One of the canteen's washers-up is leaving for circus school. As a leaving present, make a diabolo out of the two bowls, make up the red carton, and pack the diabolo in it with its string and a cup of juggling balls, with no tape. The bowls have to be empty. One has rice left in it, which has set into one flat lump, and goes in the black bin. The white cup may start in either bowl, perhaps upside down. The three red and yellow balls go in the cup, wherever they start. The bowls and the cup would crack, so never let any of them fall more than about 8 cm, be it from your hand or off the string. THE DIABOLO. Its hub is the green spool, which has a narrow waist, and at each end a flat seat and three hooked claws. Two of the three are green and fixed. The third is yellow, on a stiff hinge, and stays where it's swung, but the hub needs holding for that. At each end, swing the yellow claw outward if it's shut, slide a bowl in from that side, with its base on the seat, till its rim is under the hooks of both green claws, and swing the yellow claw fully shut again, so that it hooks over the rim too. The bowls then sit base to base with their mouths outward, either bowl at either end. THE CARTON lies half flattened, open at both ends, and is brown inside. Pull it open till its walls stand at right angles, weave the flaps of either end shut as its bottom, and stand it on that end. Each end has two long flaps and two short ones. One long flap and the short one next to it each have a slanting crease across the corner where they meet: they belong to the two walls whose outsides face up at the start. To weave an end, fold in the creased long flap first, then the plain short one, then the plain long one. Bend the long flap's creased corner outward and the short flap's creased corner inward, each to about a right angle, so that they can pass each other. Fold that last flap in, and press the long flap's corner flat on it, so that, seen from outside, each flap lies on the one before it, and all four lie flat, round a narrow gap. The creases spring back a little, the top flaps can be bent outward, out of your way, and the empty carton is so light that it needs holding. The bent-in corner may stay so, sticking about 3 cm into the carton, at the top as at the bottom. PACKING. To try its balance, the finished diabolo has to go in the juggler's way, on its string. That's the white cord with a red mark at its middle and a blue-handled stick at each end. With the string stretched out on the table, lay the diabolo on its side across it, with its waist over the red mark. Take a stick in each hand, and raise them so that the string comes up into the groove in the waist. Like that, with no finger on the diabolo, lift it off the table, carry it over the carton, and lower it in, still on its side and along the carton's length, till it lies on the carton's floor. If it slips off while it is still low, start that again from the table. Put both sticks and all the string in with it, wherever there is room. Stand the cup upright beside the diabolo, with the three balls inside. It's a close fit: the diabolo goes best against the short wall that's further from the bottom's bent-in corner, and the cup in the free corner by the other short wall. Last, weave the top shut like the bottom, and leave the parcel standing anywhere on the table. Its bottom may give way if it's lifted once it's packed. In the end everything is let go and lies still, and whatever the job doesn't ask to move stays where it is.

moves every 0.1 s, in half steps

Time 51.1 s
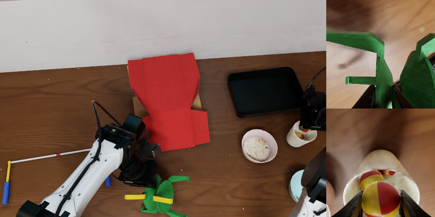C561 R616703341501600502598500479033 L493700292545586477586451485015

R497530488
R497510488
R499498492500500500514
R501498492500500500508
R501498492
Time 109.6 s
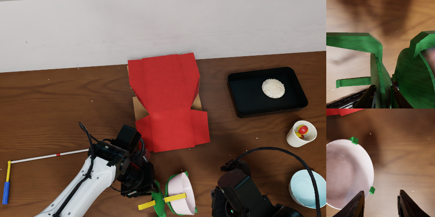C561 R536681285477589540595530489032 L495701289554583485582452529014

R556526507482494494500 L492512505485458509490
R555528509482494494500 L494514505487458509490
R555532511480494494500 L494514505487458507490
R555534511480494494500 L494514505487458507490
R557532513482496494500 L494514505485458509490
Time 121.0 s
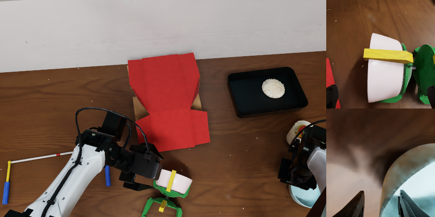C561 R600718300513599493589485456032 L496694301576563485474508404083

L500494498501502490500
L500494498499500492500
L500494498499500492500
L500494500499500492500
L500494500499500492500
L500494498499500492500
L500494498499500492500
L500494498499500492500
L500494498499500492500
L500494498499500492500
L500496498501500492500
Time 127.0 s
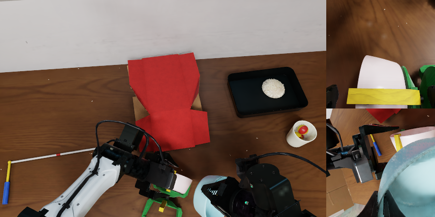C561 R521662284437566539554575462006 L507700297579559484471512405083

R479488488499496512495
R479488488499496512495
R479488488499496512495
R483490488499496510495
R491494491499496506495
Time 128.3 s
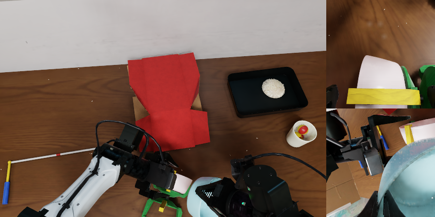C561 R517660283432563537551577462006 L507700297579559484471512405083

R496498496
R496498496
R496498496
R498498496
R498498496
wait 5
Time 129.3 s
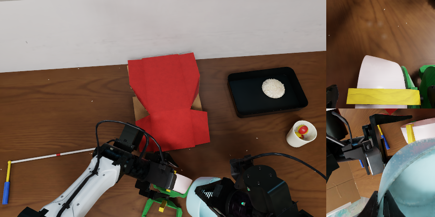C561 R517660283431563537551578462006 L507700297579559484471512405083

R498504498
R500504498
R500506498
R500504500
R500506500
R502506500
R502506500 L500498498
R502506500 L498498496
R502506500 L498498496
R502506500
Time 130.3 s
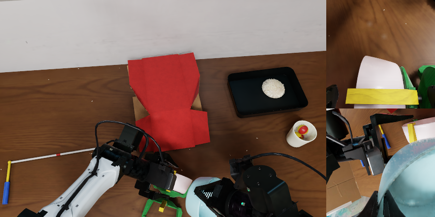C561 R517659282431562536550578463006 L507699297579559484471512405083

R502506500
R502506500
R502506500 L500500498498500500464
R502506500 L500500498498500500464
R502506500 L500500500500500500483
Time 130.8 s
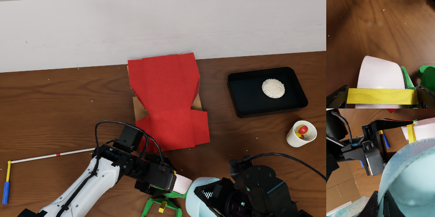C561 R517660282431563536551578462006 L507699296579559484471512405062

L502500500500500500487
L500500500500500500487
L500500500500500500487
L500472500498498500490
L500444502
L497432512494484496490
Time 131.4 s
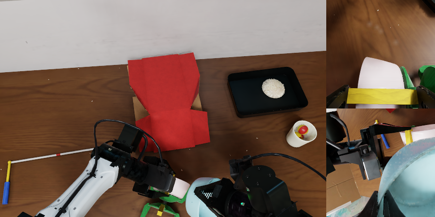C561 R517660282431563536551577462006 L506697294578560481472506404061

L497426530497472490490
L491440533491460487490
L485462529483454487490
L478484518471452487490
L477494512465452487490
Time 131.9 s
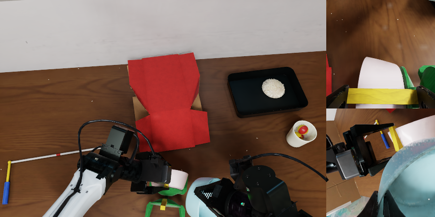C561 R517660282431563536551577462006 L504690298583556496492505400061

L479492514467450485490
L479488514469450485490
L477488512467450485490
L475490516467450487490
L474494518467450487490
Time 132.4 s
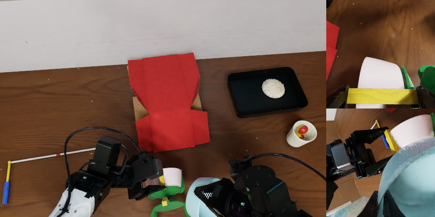C561 R517660282431563536551577462006 L501690299586550513521489403061

L474494522469448487490
L474494522469448487490
L472496522469448487490
L472496524471448487490
L470496524471448489490
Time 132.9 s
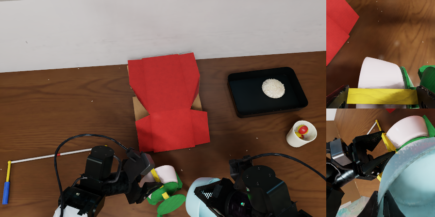C561 R517660282431563536551577462006 L496691300582548531549470418061

L470494525473446490490
L470494527475446488490
L478494526483460490490
L478496524483462490490
L478494524483462490490
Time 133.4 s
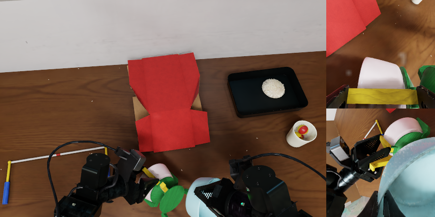C561 R517660282431563536551577462006 L492692302575550544566456438061

L480490522487464493490
L480490524487462491490
L478492524487460491490
L482494521487464493490
L488490519493476493490
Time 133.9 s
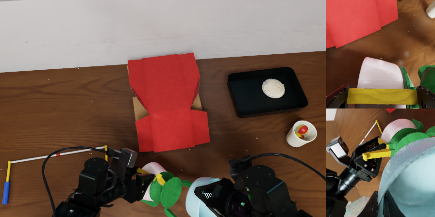C561 R517660282431563536551577462006 L488692304566553553575449458061

L492488517498484496490
L495490514500490498490
L497490514502492498490
L499488512504494498490
L499490512
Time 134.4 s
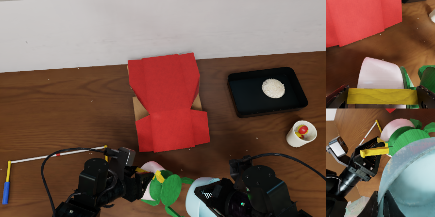C561 R517660282431563536551577462006 L488692304565554554576447462061

L499488512
L499488512
L499488512
L499488512
L499488512
L499486512
L499486514
L499488512
L501488512
L501488512
L501488510
L501488510
L501488510
L501488510
L501488510
L501488510
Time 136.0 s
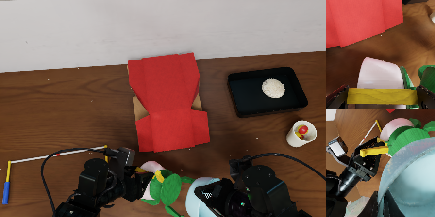C561 R517660282431563536551577462006 L488692305564553556576447462061

L501490510
L501492508
L499492506
L500494504
L502494504
R487512509498504502495 L502494504
R472522520494506501495 L502494504
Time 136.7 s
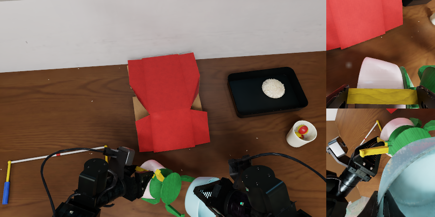C561 R516660283430562537550578463006 L487692305564553556576448462061

R464532527490508501495 L500494504
R461538529486512499495 L500494504
R461542529484512499495 L502494504
R464538527486512499495 L500494504
R466534525490510499495 L500494504
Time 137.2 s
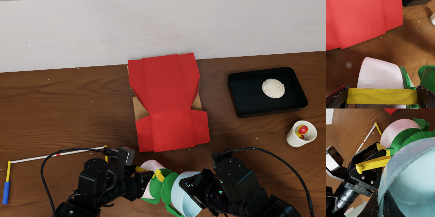C561 R508667289432564536549576457006 L487692305564553556576448462061

R466530521494506499495 L502494504
R468526519496504500495 L502494504
R473526516496504500495 L500494504
R477524512496504500495 L500494504
R483516507 L502494504
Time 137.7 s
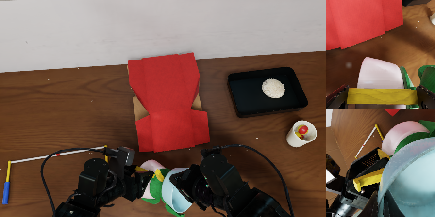C561 R502671292432564536548576456006 L487692305564553556576448462061

R486514505 L502494504
R486512505 L502494504
R483514507 L500494504
R483516507 L500494504
R481516506 L500494504
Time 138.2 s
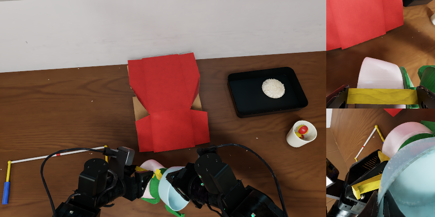C561 R500673294433564537548576455006 L487692305563553557577448463061

R486514505 L502494504
R488512501 L504492500
R490510499 L508492499500506496490
R490510497 L508492499498506496490
R490510497 L508492497498506496490
R490510497 L508490499500506496490
R490510497 L508490499500506496490
R490510497 L508490499500506496490
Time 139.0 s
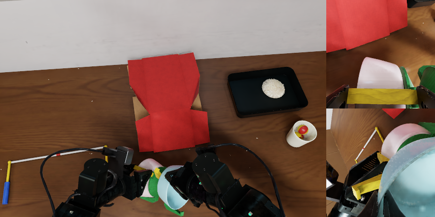C561 R499673295433564538547576455006 L486692306561554559579449464061

R492510497 L510490497498506496490
R494508496 L512490495499508494490
R496506496 L514488497501508494490
R496504498 L514486497501508494490
R496504498 L514486497501508494490
R496504498 L514486497501508494490
R496504498 L514486497501508494490
R496504498 L514486497501508494490
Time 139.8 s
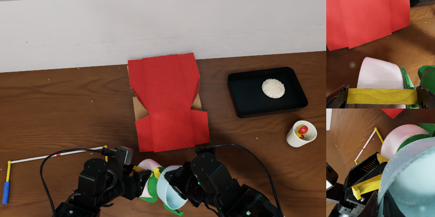C561 R499674295434565538547575454006 L485693306560555559579450466061

R496504496 L514486497501510494490
R496504496 L516486497501510492490
R496502496 L516484497503510492490
R498500496 L516484497503508494490
R498500496 L516484497503508494490
R498500496 L516482497503508494490
R498500496 L514482497503508494490
R498500496 L516482497503508494490
R498500496 L516482497503508494490
R498502496 L516482497503508494490
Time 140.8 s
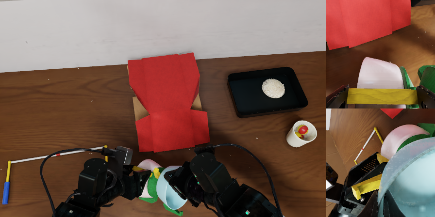C561 R499674295434565538547575454006 L485693306560555558579450466061

R498506498498496502529 L516482497503508494490
R500512498498496502529 L516482497503508494490
R502516500498494504519 L512486499503506494490
R505510506 L500494504
R507510507502496504500 L496498506
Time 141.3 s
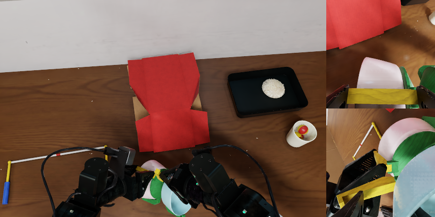C561 R498677294431564534547575454033 L488691305564553555576447462061

R509514507502494502500 L496498506
R509510507 L496498506
R509506507 L496498506
R532484497 L496498506
R553466487 L496498504
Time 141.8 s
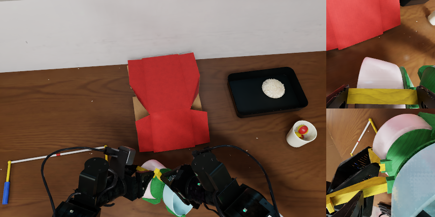C561 R500679292431566530549573453034 L488691305565552555575447461061

R562438483506500497481 L496500506
R555406489516498495481 L491502507
R521394512525492486490 L489504509502494504490
R496398528530488476500 L487504509502494504490
R476414542533486467500 L487504509502494504490
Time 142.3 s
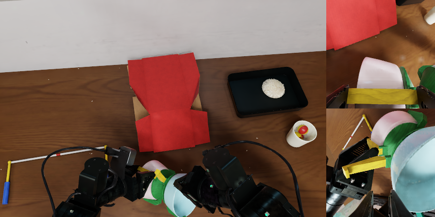C561 R505668288437573525560567456015 L489690304567551554574446460061

R468430543534486459500 L487504509502494504490
R466440549532488457486 L487504511502492504490
R465446555532490455486 L487504511501492506490
R465468557528496458500 L485506511501492506490
R467484555523502466500 L485506511501492506490
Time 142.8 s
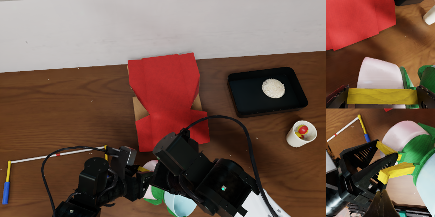C561 R495665293457587524582549471000 L489690304567551554574446460061

R476492550519506471500 L485506509501492506490
R492484542516508481500 L485506509501492506490
R495482538513508489500 L485506511501492506490
R495480534513508491500 L485506511501492506490
R491484529511508491500 L485506509501492506490
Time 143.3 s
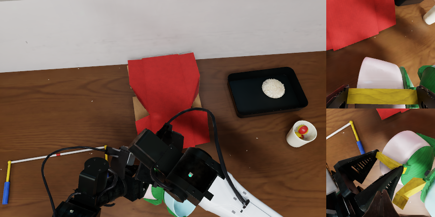C561 R490668297468591526588538472000 L489690304567551554574446460061

R494488528509508493500 L485506511501492506490
R496484528508510495500 L485506511501492506490
R498482528508510495500 L485506509501492506490
R496482526510508495500 L485506509501492506490
R496482528510508495500 L485506511501492506490
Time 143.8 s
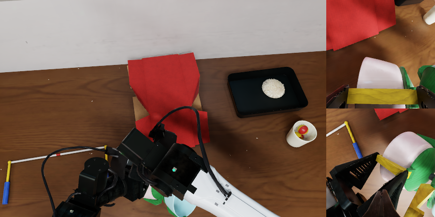C561 R487671298474593525589533470000 L489690304567551554574446460061

R500480524510508497500 L485506511501492506490
R504476524510508499500 L485506509501492506490
R506472521510506501500 L485506509501492506490
R506472521510506501500 L485506509501492506490
R506472521510506501500 L485506511501492506490
R506472521510506501500 L485506509501492506490
R506474521510506501500 L485506509499492506490
R506474521510506499500 L485506509499492506490
R506474521510506499500 L487506509501492506490
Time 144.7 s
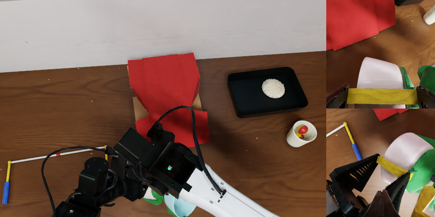C561 R487671298475594525590532470000 L489690304567551554574446460061

R506474521510506501500 L487506511501492506490
R506474521510506501500 L485506509501492506490
R506474521510506501500 L487506509501492506490
R506474519510506501500 L487506509501492506490
R506474521510506501500 L487506509501492506490
R506474521510506501500 L487506509502492504490
R508474519510506501500 L487506509502492504490
R506474519510506501500 L489506507500494504490
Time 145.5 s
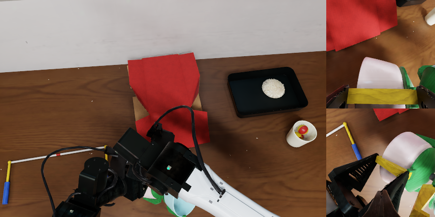C561 R487671298475594525590532469000 L489690305566551555574446460061

R508474521510506501500 L489506507500494504490
R508474521510506501500 L489506507500494504490
R508474521510506501500 L490506505500494504490
R506474521510506501500 L490506505500494504490
R506474521510506501500 L490506505500494504490
R507478517508504501500 L490506505
R509482515508504501500 L490506505
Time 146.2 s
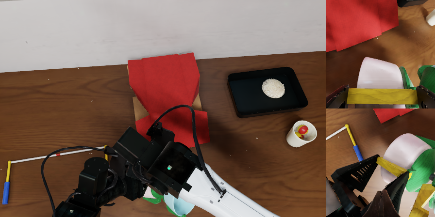C561 R487670299475593526589533469000 L489690305566551555575447461061

R509482515506504501500 L492506505
R509482515506504501500 L494504501
R507482515506504501500 L496504500
R507482515506504501500 L498504500
R507482515506504501500
R507482515506504501500
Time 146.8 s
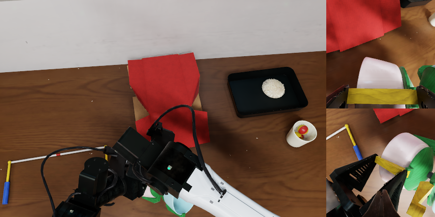C561 R487670299475593526589533469000 L488690306564552556576448462061

R515492509508506499500
R524504504508508497500
R532516497508510497500
R539524487508510497500
R531510489508508499500
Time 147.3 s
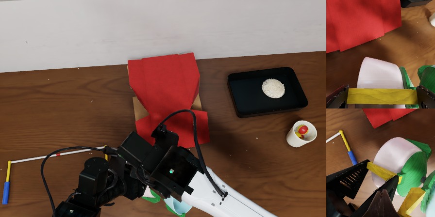C561 R489673300478593531589532467000 L488691306564552556576448462061

R521498492506504499500
R533494485
R546490478
R559490471504502502500
R563490469506500504500
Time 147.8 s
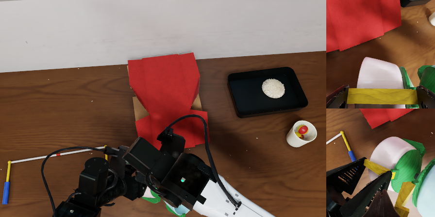C561 R492672298476592533588534467000 L488691305564552556576448461061

R565502469503500506500
R559512473503498506500
R554522475501496506500
R550528478502496504500
R544530482500496502500
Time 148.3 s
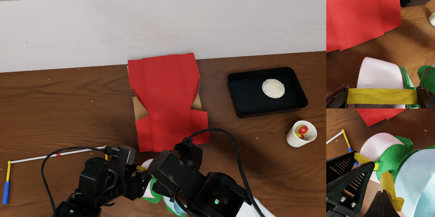C561 R501671292468587536585544470000 L488691305564552556576448461061

R535526487
R531528489498498498500
R529530490
R531534489498498498500
R533538489
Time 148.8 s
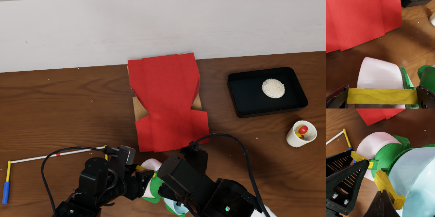C561 R503673291465586538584547472000 L488691306564552557577448462061

R531538489496498498500
R529536490
R525532492496498496500
R523530492497498494500
R523530492495500492500
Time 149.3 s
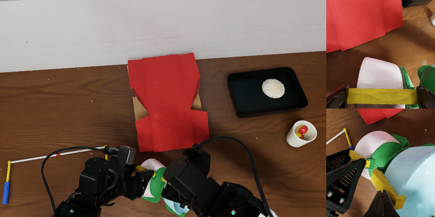C561 R504674291462584538583549473000 L488691306563553557577448462061

R523530494495500492500
R523530494495500492500
R523530494495500492500
R523530494495500492500
R523530492495500492500
R523528494495500492500
R520522498497502492500 L500494502
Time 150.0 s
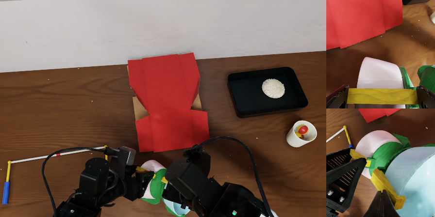C561 R504675290461584537583550474000 L488692305564553556577448462061

R520522500499502490500 L500492502
R520522500499502490500 L500492502
R520522500499502490500 L500492502
R516494501497504490500 L469488507498490500490
R514468503497504492500 L441484513496480502490
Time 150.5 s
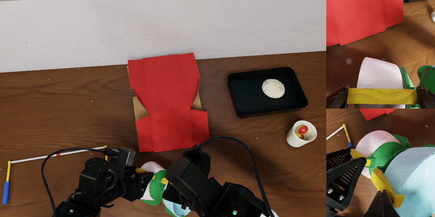C561 R504675290460585536583550474000 L488693304564554554576447463061

R509444509497506492500 L418476523496472504490
R497436534502506498540 L413462531502468504490
R473420558509504511540 L418468525499472506490
R473426562509502513523 L422474519497474508490
R472448570509498513500 L430474516497476510490
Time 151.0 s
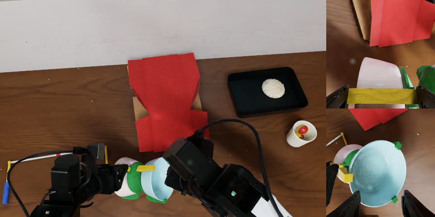C561 R506667296468588534584543468040 L467690308548560563583445489061

R471466580509494515500 L439470515499478510490
R468476588509494515500 L439470515499476512490
R471476562507492513500 L453476514501482512490
R469472562509492513500 L457478510499480512490
R468468573511492515500 L457478506497478512490
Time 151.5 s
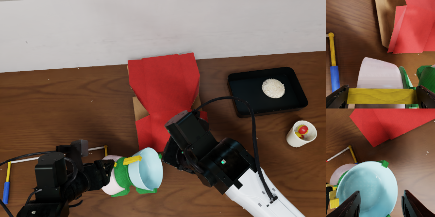C561 R503667310465587535583547469040 L458687309538564566584446504061

R466468591511494517500 L451474506495472514490
R472474568509494513500 L459474509499478512490
R470474566509492515500 L461474507497476514490
R468468573511492517500 L462476503495474514490
R466468593513494517500 L458472502493470513490
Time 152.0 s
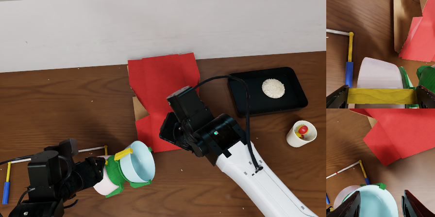C561 R501668325461584537580551470040 L452685309527569567583448520061

R472472568509494513500 L465474505497476514490
R484472567511492515500 L466474503497476514490
R498464574514492519500 L466474499495474514490
R506464591516494521500 L462472497493470515490
R498470564511494515500 L472474502497478514490
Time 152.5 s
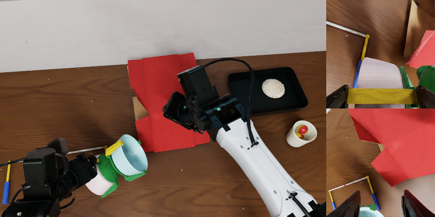C561 R503668340456580540577557471040 L446681309514574566579452537061

R512468545511492517500 L474474502497476514490
R531462537514490519500 L474476496495474516490
R557458543516492523500 L470474495493470515490
R540468526513492517500 L472476500495476516490
R539468509511488517500 L470478499495476516490
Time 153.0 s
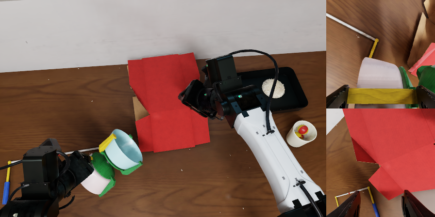C561 R513668349451576543572563471040 L443677307503577564573455551061

R543460508514488519500 L470480497491474515490
R559456509516488521500 L468480495488472517490
R544452506517490517500 L472480500493478515490
R540450503519488518500 L470480499492476517490
R546450506518486520500 L468480497490474517490
